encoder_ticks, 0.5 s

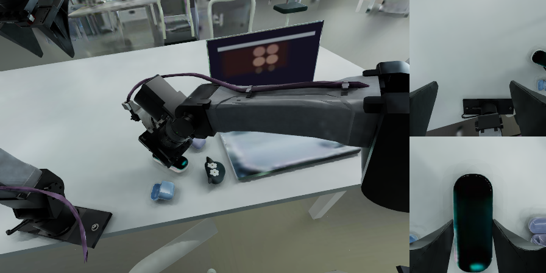R joints 72 151 136 -34 3 3, 203 203 33, 25 61 -75, 92 -38 0, 46. L joints 10 86 110 -88 4 10, 273 443 299, 44 1 -90, -1 -100 -1, 87. Camera -79 6 420, 67 20 -71, 20 -98 -9
2865,3765,3595,1661,2081,2087,46,2165,3026,3299,1047,2097,2162,87

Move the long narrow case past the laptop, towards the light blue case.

2865,3803,3624,1695,2080,2079,0,2165,3026,3299,1047,2097,2162,87
